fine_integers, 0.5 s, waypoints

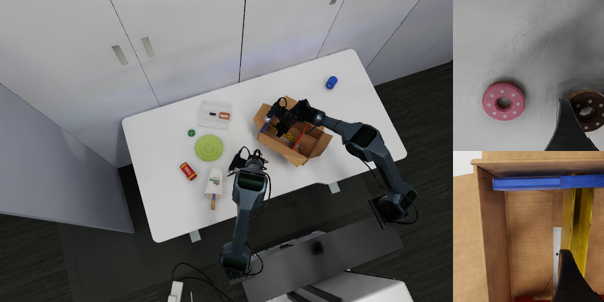R 447 -63 111, 13 12 -98, 64 -76 0, 29. L 303 122 27, 1 0 -100, 71 -70 1, 33. Camera 48 321 1455, 26 -9 -96, -32 -95 0
44683,-6317,11086,-28823,-10527,-2568,2887,30254,12157,2731,28901,12105,135,3319

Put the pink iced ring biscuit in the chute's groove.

44649,-6334,11077,-28819,-10531,-2535,2962,31067,10823,1931,28928,12363,-15,2894
